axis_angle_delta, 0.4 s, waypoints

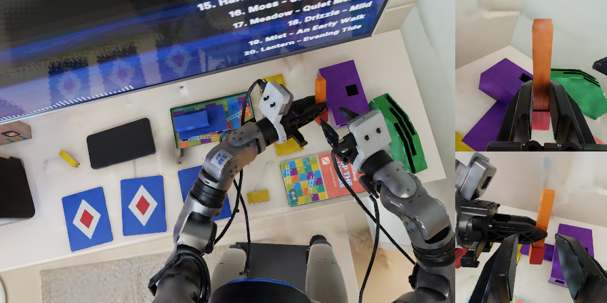R 345 -104 149, 77 53 -35, 55 -84 -5, 35. L 385 -84 109, 52 -84 -17, -73 -53 43, 14. Camera 156 -6 850, 18 12 -98, 3 -99 -12

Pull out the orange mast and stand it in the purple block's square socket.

right position: 1.8 -0.3 0.6; rotation: -0.40 0.79 0.47 18.1; gripper: 3.4
left position: 0.2 0.4 -0.4; rotation: 0.37 -0.89 0.26 20.5; gripper: 0.0
